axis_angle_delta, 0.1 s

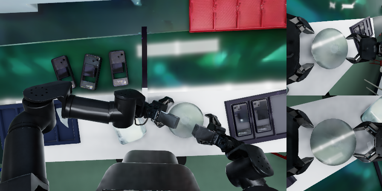R 59 -240 23, 11 27 -96, 93 -37 1, 99. L 119 -85 19, -23 -56 -80, -93 37 1, 100. Camera 276 -8 861, -9 5 -99, 0 -100 -5

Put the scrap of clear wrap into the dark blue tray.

right position: -0.4 -0.7 3.4; rotation: 0.71 0.69 0.14 0.3; gripper: 9.8
left position: 0.5 0.7 3.5; rotation: -0.77 -0.63 -0.13 0.5; gripper: 10.0
